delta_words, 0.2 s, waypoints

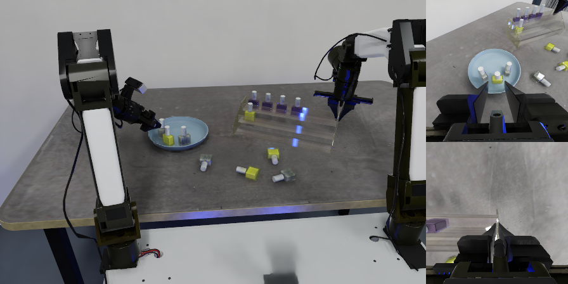R 390 502 932, 7 98 18, 93 0 -38, 4. L -177 486 874, 54 64 54, 71 0 -71, 34. Camera 581, 0 53 85, 100 1 0

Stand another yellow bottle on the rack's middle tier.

R right 1 up 1 tipnear 1 close 4 L left 2 up 2 near 3 tipaway 1 cw 1 tipright 1 open 1
